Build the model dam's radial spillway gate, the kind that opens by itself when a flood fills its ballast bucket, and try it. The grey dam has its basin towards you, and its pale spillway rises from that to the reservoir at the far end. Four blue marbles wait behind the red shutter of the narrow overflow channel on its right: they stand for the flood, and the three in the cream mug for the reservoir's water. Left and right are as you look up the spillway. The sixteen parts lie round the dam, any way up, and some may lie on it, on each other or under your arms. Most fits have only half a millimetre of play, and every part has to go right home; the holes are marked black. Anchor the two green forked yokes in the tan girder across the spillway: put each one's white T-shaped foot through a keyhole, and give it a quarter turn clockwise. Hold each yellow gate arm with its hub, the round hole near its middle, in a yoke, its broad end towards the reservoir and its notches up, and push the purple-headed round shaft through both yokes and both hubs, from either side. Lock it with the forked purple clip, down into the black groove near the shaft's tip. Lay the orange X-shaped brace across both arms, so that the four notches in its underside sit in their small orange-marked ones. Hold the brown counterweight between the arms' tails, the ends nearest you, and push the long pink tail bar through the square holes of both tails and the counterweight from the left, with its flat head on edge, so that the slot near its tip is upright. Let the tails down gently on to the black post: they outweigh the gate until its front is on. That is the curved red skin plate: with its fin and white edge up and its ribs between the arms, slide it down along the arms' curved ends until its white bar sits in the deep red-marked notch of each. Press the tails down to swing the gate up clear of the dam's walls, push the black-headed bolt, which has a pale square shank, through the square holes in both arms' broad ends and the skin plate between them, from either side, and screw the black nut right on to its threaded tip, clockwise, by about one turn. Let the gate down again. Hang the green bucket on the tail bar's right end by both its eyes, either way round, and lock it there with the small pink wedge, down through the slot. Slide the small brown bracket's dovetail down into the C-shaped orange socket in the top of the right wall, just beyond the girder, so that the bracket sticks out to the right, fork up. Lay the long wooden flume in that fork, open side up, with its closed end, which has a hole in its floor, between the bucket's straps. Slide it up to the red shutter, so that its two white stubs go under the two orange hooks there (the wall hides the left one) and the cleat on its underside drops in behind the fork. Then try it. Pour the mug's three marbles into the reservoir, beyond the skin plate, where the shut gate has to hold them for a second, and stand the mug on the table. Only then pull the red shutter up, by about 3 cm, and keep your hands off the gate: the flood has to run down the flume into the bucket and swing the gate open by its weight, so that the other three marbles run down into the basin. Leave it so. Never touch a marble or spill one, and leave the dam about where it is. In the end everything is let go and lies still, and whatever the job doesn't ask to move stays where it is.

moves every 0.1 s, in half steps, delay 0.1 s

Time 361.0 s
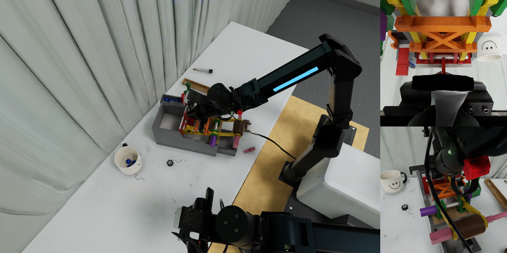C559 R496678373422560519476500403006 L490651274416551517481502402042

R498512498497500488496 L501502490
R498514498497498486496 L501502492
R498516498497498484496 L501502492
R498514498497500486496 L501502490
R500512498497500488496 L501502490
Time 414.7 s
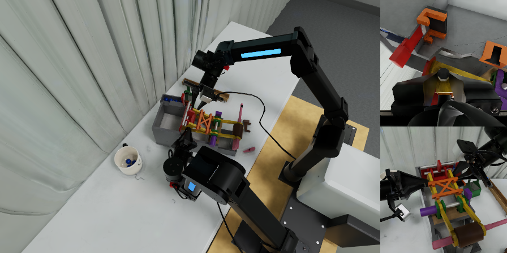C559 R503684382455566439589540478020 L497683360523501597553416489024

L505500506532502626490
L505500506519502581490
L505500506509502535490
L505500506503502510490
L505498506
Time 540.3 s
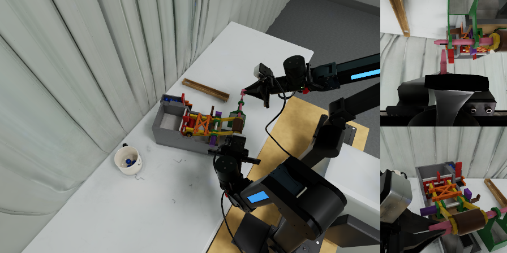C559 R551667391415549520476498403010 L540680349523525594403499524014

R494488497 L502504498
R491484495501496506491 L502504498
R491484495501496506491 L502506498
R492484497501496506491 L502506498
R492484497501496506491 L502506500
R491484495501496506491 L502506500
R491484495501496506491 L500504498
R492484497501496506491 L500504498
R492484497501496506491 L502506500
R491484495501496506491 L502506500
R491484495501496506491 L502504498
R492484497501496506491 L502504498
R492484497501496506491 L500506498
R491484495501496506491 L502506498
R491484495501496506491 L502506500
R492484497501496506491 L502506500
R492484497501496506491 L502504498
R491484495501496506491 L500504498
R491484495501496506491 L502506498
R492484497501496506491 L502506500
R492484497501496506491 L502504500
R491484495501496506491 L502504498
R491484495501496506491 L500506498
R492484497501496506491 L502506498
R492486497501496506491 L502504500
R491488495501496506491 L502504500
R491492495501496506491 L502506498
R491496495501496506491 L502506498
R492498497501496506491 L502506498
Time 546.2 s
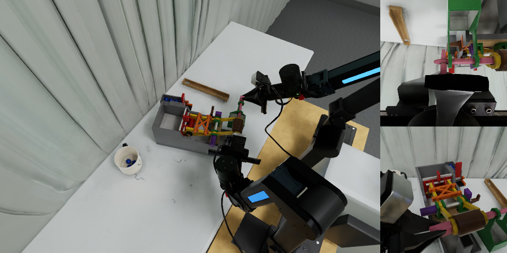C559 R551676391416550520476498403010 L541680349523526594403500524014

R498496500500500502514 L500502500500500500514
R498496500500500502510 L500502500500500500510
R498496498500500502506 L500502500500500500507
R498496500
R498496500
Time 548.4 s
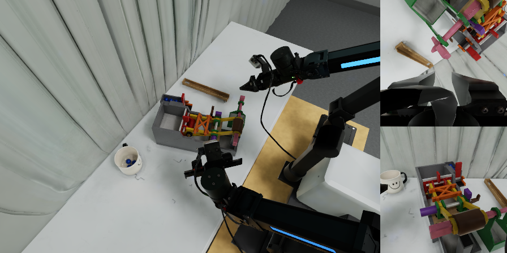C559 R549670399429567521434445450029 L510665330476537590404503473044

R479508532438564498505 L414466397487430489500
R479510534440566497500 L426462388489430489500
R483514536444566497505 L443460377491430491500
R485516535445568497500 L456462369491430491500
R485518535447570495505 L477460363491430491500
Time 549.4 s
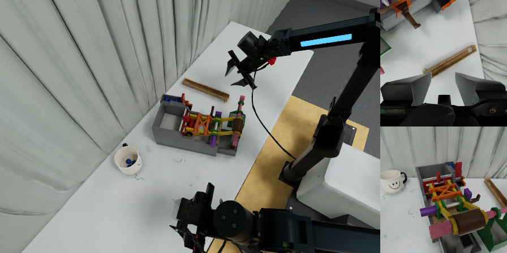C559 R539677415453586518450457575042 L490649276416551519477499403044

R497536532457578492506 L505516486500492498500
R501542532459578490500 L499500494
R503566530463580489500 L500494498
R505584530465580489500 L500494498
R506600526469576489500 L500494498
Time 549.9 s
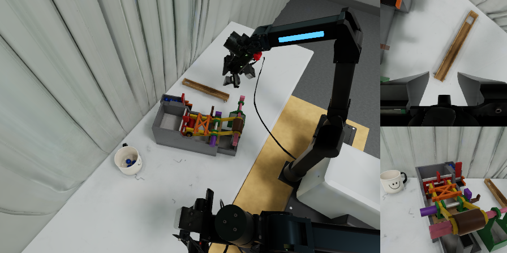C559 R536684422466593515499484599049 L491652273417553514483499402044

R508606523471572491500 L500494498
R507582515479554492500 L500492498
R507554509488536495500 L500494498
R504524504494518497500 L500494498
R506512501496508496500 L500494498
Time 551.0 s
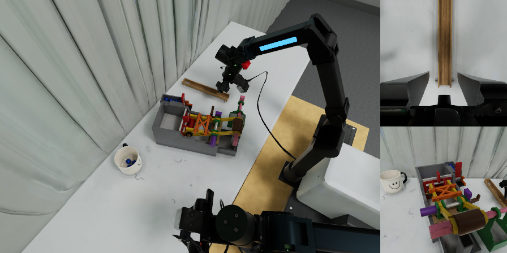C559 R536705428478597511547501588049 L491652273416553514483499401044

R508506495 L500496500
R504504498 L500496500
R504504498 L500496500
R504504498
R504504498
R504504498
R504504498
R504504498
R504502498
hold
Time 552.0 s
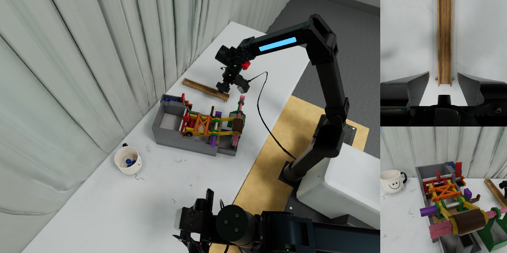C559 R536706427479597510547501588049 L491652272416553514483499401044

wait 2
R500510500
R498520502
R494532505
R494536505
R494532505
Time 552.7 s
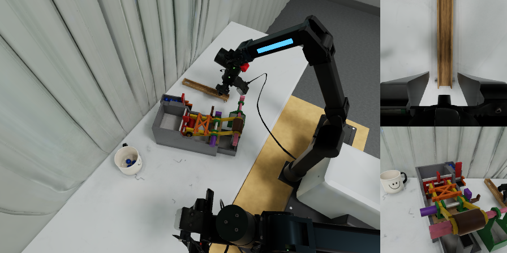C559 R536710427480598510547501588049 L491652272416552514483499401044

R496518504
R496514504
R496514502
R496518502
R496516502
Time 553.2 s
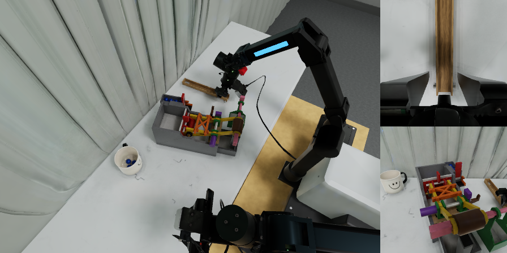C559 R536715428480597510547501588049 L491652272416552514483499401044

R496512502
R496510502
R494512503
R496508502
R496502502
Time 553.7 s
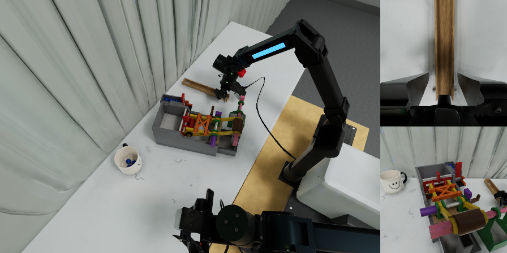C559 R535718428480598509547501588049 L491652272416552514483499401044

R496498502502502500460
R496498502502502500460
R498500502500500500466
R498500500500498500472
R498500500500498502472
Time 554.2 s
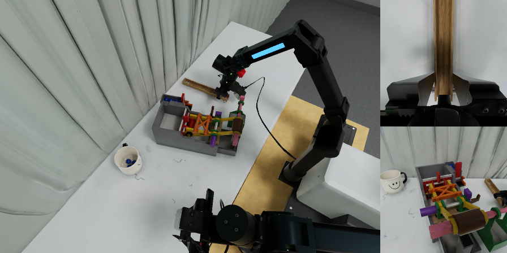C559 R535718428480598510548500588030 L491652272416553514483499401044

R498500500500500502472
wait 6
R500494500500498500490
R500486500
R509474509502484500490
R516462519504470502490
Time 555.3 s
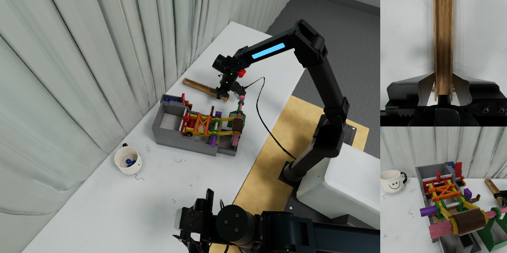C559 R536717429480598510547500588030 L491652272416553514483499401044

R529464535504446502490
R538476541502428500490
R544484542502414500490
R542488540504406502490
R539496533502402500490
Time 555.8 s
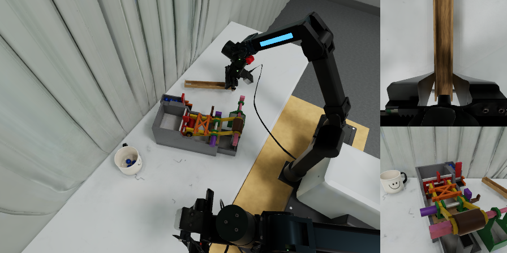C559 R543712437477597502510500600030 L491652272416553514483499401044

R539498527502400500490
R536496521502398500490
R536496517502398500490
R531496511502398500490
R529498505500398498490
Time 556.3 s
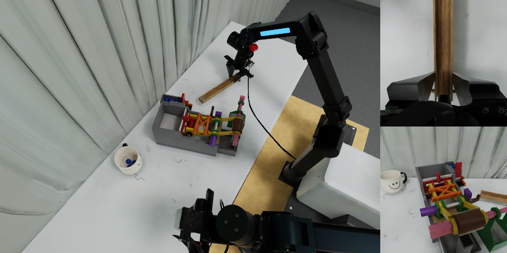C559 R552711446481597485433499574030 L491652272416553514483499401044

R522498496500398498490
R519498488500398498490
R510498481500398498490
R502498476500398498490
R493498465500398498490
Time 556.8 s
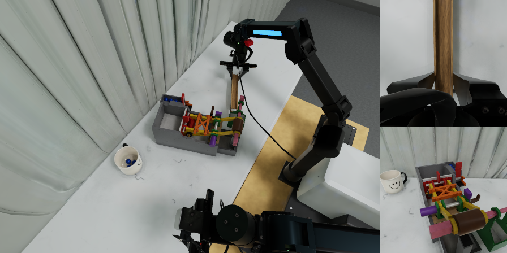C559 R555711446497597475400499506030 L491652272416553514483499401044

R484500457500398498490
R475502450500400500490
R469504447500400500490
R465508447500406500490
R465510451502412498490
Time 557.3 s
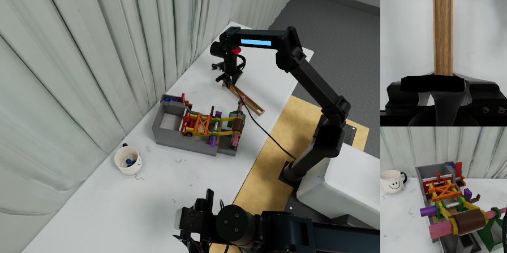C559 R549713434515597480425498433030 L491652272416553514483499401044

R477508464502436498490
R484504479500456498490
R495502494500478500490
R502500500500490498490
hold
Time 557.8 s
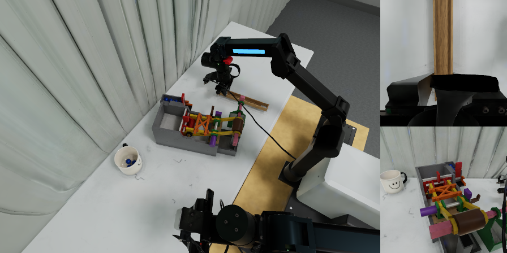C559 R544715428522597487456498410030 L491652272416553514483499401044

R500494500
hold
hold
hold
hold
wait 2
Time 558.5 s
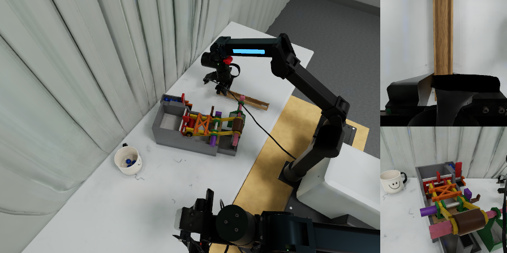C559 R544714428522597487457498410030 L491652272416553514483499401044

hold
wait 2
R498504500502500502490
R498510500
R498512502
R496512502502502504490
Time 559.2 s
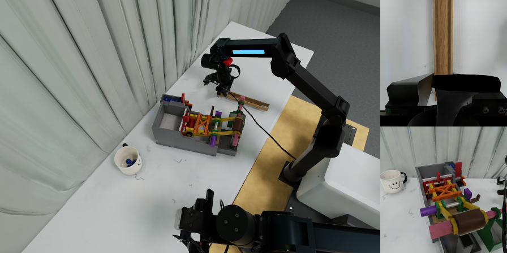C559 R544716427523597488457498410030 L491652272416553514483499401044

R498510502
R496506502
R496504502
R496504504
R496504502
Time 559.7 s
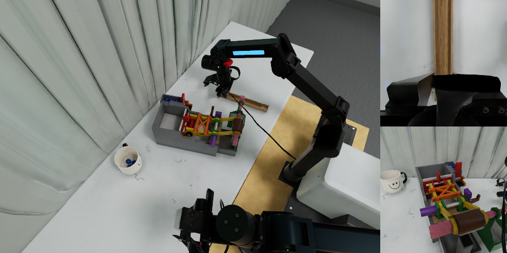C559 R544717427522597488457498410030 L491652272416553514483499401044

R496504502
R496504502
R498502502
R498504502
R496504502
R496502502
R496502502
R496504502
R496504502
R496502502
R496502502
R496504502
R498504502
R496502502
R496502502
R496502502
R496504502
R498504502
R498502502
R498502502
R498502502
R498502502
R498502502
R498504502502502502522
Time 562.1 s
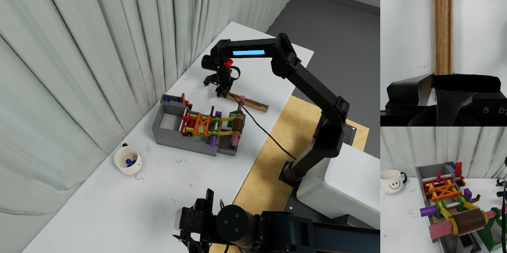C559 R544718427522597488457498410030 L491652272416553514483499401044

R498504502502502502522
R496502502502502502517
R496498502
R496498502
R496500502
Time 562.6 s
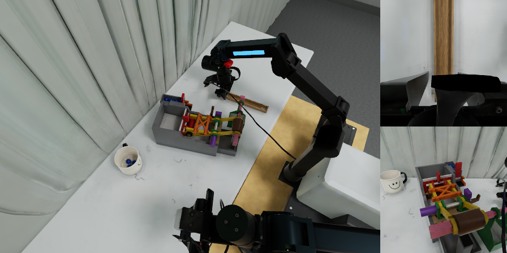C559 R545718427522597488458499409050 L491652272416553514483499401044

R496498502
R496498502
R496498502
R496498502503502508500
R496498502505502514500
R492494505515502531500
R491492507522500544500
R485488511528500560500
R481486514530500568500
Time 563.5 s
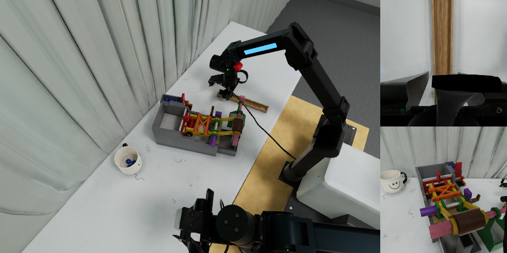C559 R548717425505600497457499409050 L491652272416553514483499401044

R479484514533500571500
R475480514535500571500
R475478514527500558500
R475474514522498546500
R479478512515498529500
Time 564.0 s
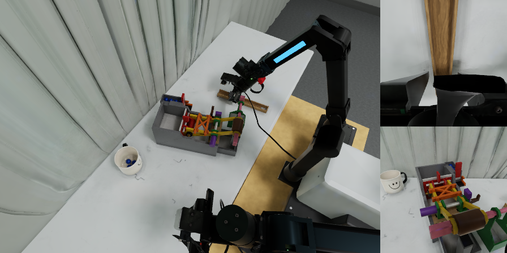C559 R548716425462591517458499409050 L491652272416553514483499401044

R483482510508500517500
R487486507503500510500
R490490505503500508500
R492490505503500506500
R492490505503500506500
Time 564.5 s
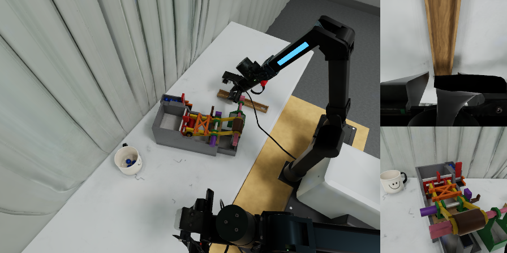C559 R547715426455587520458500409050 L491652272416553514483499401044

R492492505
R492492505
R492490505
R492490505
R492492505
R492492505
R492490505
R492490505
R492492505
R492492505
R492490505
R492490505
R492492505
R492492505
R492490505
R492490505
R492492505
R492492505
R492490505
R491494507
R489498507
R485502507
R485506507
R485504509
R485502509503500506500
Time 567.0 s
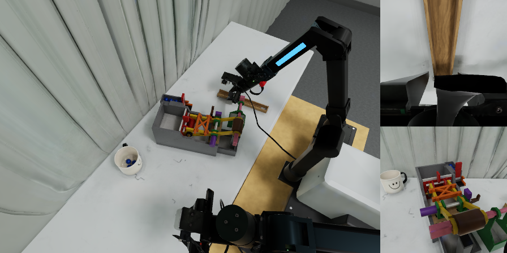C559 R546717426455587520458500409050 L491652272416553514483499401044

R485500507503500506500
R488498505
R490494505
R490494505503500506460
R490494505501500506460
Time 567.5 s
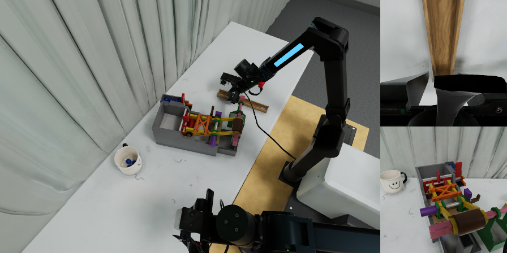C559 R545718427455587520458500409050 L491652272416553514483499401044

R490494505501500506465
R490494505501500506472
R492494505501500506472
R492494505500500504472
R492496503
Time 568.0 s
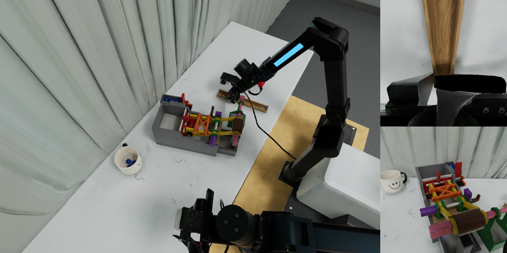C559 R545718427454586520458499409030 L491652272416553514483499401044

R494496503
R496496502
R494496503
R494496503
R496496502
R496496502
R496496502
R494496503
R496496502
R496496502
R496496502
R496496502
R496496502
R496496502
hold
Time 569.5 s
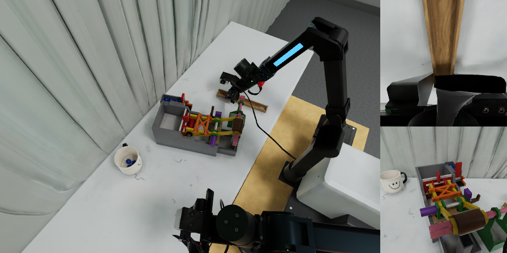C559 R544718427453586520458499409030 L491652272416553514483499401044

hold
R498490500
R498482500
R494458501
R492442501
R476416502
R466402501
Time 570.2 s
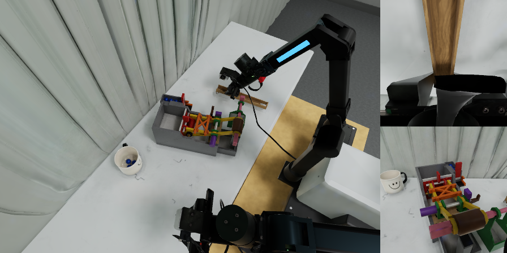C559 R542709428452585521459499409030 L491652272416553514483499401044

R459384496
R459374494
R450380484
R442390477500504496490
R427408467500504496490
